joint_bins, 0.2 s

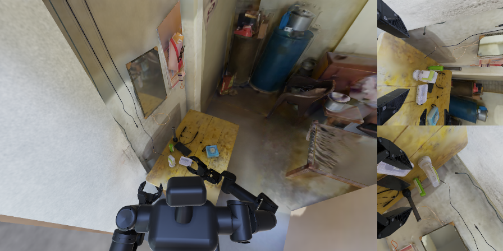R joints -15 -49 51 -108 21 -8 1, 427 8 142, 55 82 -19, 53 -16 83, 86. L joints 73 9 8 -147 9 -1 -3, 256 238 167, 94 -11 -31, -11 -99 0, 108. Camera -79 -29 1221, 62 4 -78, 4 -100 -1

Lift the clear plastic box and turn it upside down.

127 126 122 128 88 137 155 254 128 128 128 128 128 128 128 255
